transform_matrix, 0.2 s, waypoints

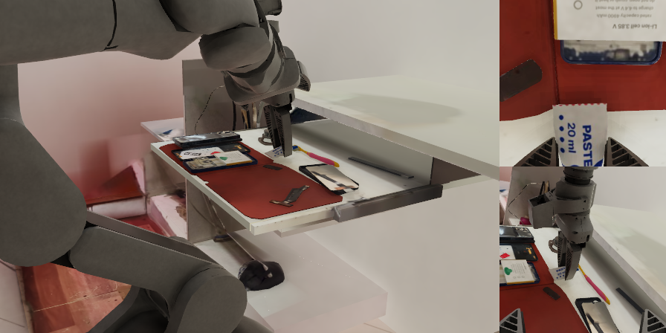R 383 -210 224, 67 62 -40, 74 -59 32, 93. L 606 43 30, 20 -4 -98, 18 98 0, 37. Camera -140 -875 389, 55 77 -33, 82 -58 0
right matrix: 0.042 0.737 0.674 0.383 0.515 -0.594 0.618 -0.210 0.856 0.321 -0.405 0.224; gripper: 0.093
left matrix: -0.963 0.178 0.201 0.606 0.174 0.984 -0.038 0.043 -0.205 -0.002 -0.979 0.030; gripper: 0.037

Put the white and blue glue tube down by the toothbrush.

right matrix: 0.041 0.737 0.674 0.383 0.515 -0.594 0.618 -0.210 0.856 0.322 -0.404 0.223; gripper: 0.095
left matrix: -0.963 0.177 0.202 0.607 0.173 0.984 -0.038 0.044 -0.206 -0.001 -0.979 0.024; gripper: 0.034
